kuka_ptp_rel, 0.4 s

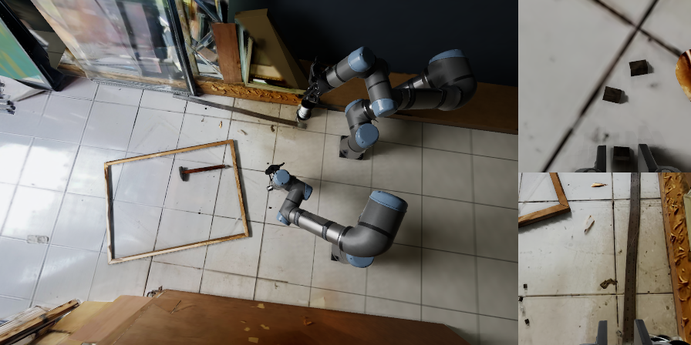R joints -73 -54 -112 -79 82 16, 372 -370 420, 45 -1 -89, -2 -100 0, 22. L joints -111 -110 -118 -41 90 35, 428 3 18, 1 0 -100, -83 -56 -1, 26. Camera 505 205 1368, 3 -20 -98, -99 -14 0

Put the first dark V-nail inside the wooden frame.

L: PTP_REL {A1 0.00, A2 0.06, A3 -0.01, A4 -0.05, A5 0.00, A6 0.01}
L: GRIP(26.0)
